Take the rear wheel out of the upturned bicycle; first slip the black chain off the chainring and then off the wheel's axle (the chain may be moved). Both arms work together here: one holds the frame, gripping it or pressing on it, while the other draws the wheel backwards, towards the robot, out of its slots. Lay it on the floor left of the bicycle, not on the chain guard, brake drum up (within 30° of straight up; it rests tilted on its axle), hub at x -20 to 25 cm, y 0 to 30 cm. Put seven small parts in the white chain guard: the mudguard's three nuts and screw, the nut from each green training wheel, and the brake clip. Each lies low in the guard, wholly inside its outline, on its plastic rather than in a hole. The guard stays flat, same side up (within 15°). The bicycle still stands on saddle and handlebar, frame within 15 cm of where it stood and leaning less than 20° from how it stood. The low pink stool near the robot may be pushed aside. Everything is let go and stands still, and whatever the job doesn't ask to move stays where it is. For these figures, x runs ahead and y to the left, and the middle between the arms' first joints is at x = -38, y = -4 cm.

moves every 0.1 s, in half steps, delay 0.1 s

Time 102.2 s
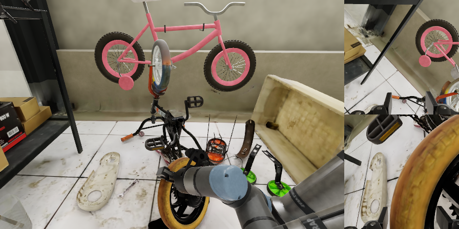C527 R489627371450563560578563499066 L400492384483555582569448550048

R497508506
R497506506
R497506506
R497506506
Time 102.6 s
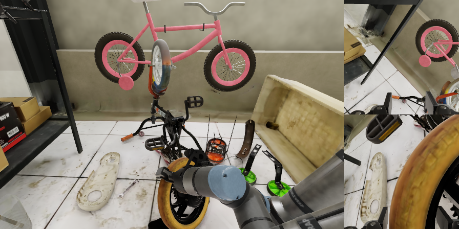C527 R489628372450563560578563499066 L400492384483555582569448550048

R497506506
R497506506
R497506508
R497504506
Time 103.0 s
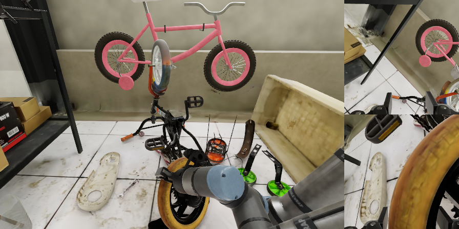C527 R489628372450563560578563499066 L400492384483555582569448550048

R499504504
hold
R500500502502500500460
R500500502502500500460
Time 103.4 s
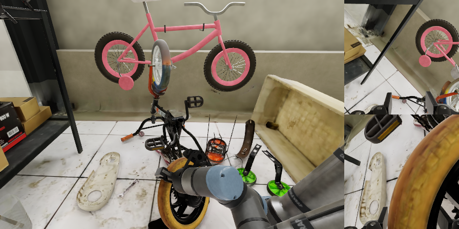C527 R488629373450563560578563499066 L400492384483555582569448550048

R502500502502500500460
hold
R502502500500500500460
R502502500500500500460
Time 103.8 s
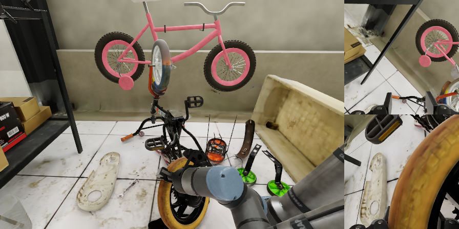C527 R488629373450562560578563499054 L400492384483555582569448550048

R502502500500500500460
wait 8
R500496498498504502490
R501488496496508503490
R501482492493512507490
R499478490493516509490
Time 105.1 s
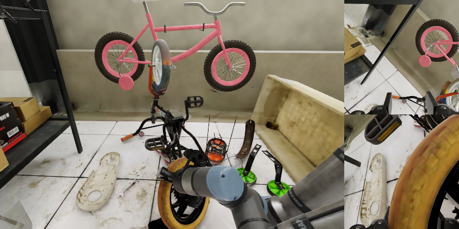C527 R488628373450562560577563498054 L400492384483555582569448550048

R499478494495512507490
R499484496495510505490
R500488498497506504490
R500492500
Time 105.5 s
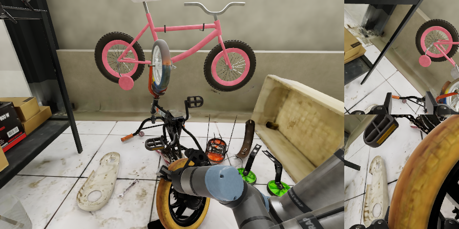C527 R488627372452563561575565492054 L400492384483555582569448550048

R500494500
R500494500
R500496500
R498496500
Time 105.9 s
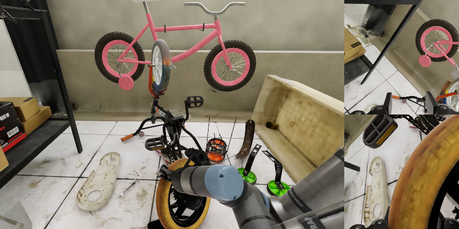C527 R489626372452563561575566491054 L400492384483555582569448550048

R498496502
R498496502
R499488496497508506490
R499478490492516513490
R495470479481520522490
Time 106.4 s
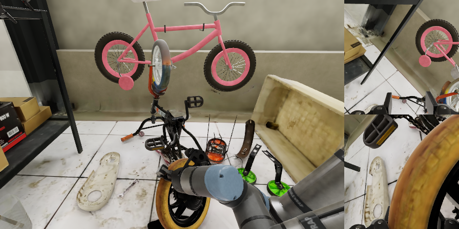C527 R488626372452563562574566490054 L400492384483555582569448550048

R490462470472522531490
R483462461465516538490
R478462457458510543490
R474464456460500543490
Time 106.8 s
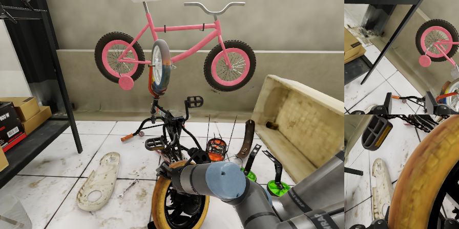C527 R487622368450564559566572477054 L400492384483555582569448550048

R471466460462494543490
R472468466471492538490
R469470472479482536490
R467474477486474532490
